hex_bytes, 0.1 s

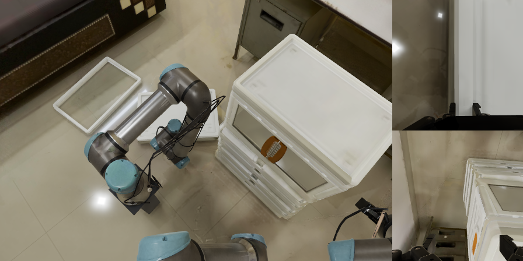R 488 735 83, 33 87 36, -74 0 67, 87. L -113 1510 645, -2 97 23, -6 -23 97, 25. Camera 1572, 0 91 41, 100 0 0

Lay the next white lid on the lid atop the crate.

80080080080080080001980D835756800800800FE9
